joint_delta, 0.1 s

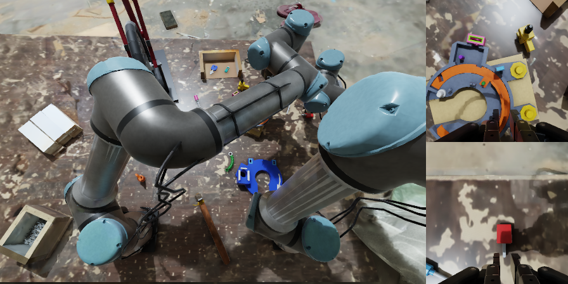R joints 66 -72 116 -141 -103 -114, 523 -458 62, 0 -26 -97, -100 0 0, 18. L joints 36 -48 60 -102 -90 76, 556 -239 145, -1 0 -100, 77 -64 -1, 18. Camera 82 12 780, 36 -3 -93, -1 -100 2

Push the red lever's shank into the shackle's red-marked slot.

R494540514447500497501 L500500500500500500501
